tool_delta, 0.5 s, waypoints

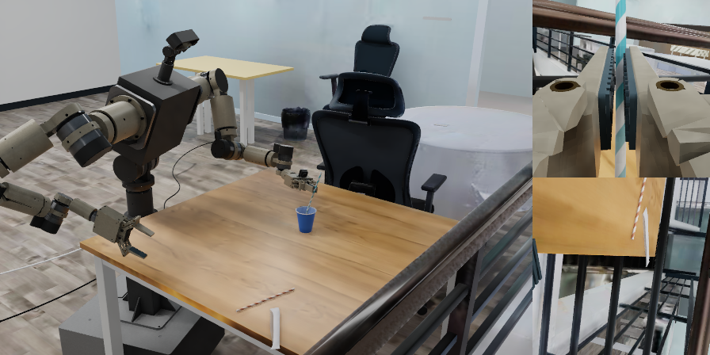R -349 765 1501, 88 36 -31, 34 -93 -12, 76. L 162 702 1807, 31 -14 -94, -95 -14 -29, 5. Camera 869, 0 34 94, 100 0 0

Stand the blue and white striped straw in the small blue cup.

L453493490500500500497
